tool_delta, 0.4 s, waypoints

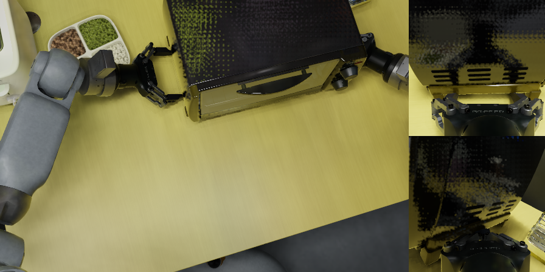R 274 1139 494, -76 31 58, 49 -32 81, 0. L -49 1137 395, 82 54 21, 24 2 -97, 100. Camera 1146, 0 98 21, 100 0 0

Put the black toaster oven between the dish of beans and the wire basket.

R498504498499499500500 L499500504500500498501
